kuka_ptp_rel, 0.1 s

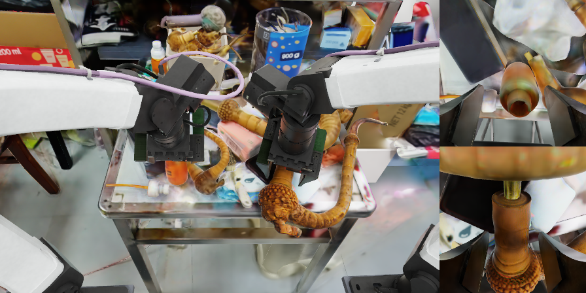R joints 43 94 61 -49 18 63, 230 -105 49, 30 -14 -94, -37 -93 2, 62. L joints -40 83 51 -31 -23 -34, 267 125 70, 57 3 -82, -1 -100 -4, 75. Camera -148 60 556, 67 -5 -74, -5 -100 3

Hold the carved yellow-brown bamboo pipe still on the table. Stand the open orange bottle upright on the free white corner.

R: GRIP(62.0)
L: PTP_REL {A1 0.12, A2 -0.07, A3 -0.09, A4 0.09, A5 0.22, A6 0.11}
L: GRIP(75.2)
